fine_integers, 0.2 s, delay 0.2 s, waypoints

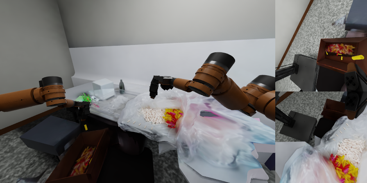R 655 -102 308, -6 32 -95, -91 38 18, 73, tips -94 -69 153, -121 -146 155, -95 -163 153, -37 -90 42, -19 -109 34. L 674 449 95, -38 -6 -92, 58 76 -28, 61, tips -95 72 151, -112 137 155, -86 153 152, -37 90 42, -19 109 34. Base. Camera 84 -3 570, 93 2 -38, 2 -100 0
65523,-10211,30781,-16212,24991,4600,7342,-9402,-6916,15290,-12066,-14610,15472,-9459,-16313,15271,-3725,-9020,4237,-1919,-10908,3401,67385,44868,9532,-9451,-26209,2608,6088,-9479,7191,15079,-11189,13668,15489,-8585,15265,15211,-3706,9035,4167,-1896,10918,3351,0,0,0

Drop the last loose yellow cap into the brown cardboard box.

65564,-10258,30744,-16219,24983,4588,7315,-9281,-6935,15261,-12079,-14626,15473,-9482,-16343,15271,-3764,-9061,4209,-1914,-10923,3449,66569,44888,12651,-9448,-26213,2604,6055,-9479,7191,15079,-11078,13543,15513,-8585,15265,15211,-3729,9071,4177,-1893,10938,3404,0,0,0
